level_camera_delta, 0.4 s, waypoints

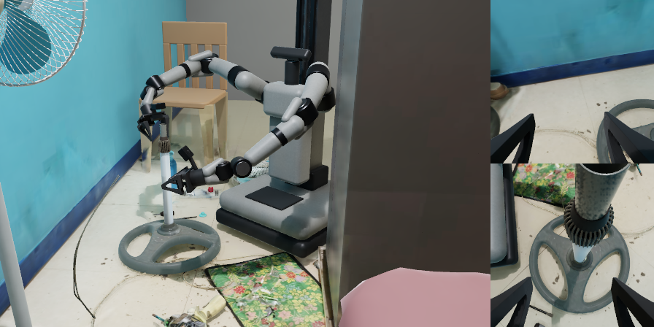R -342 556 1834, 39 78 -49, -78 0 -62, 70. L -255 612 1483, -95 26 19, 21 7 97, 60. Camera 1021, 0 34 94, 100 0 0

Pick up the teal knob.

R511619601536496528501 L500500500500500500501
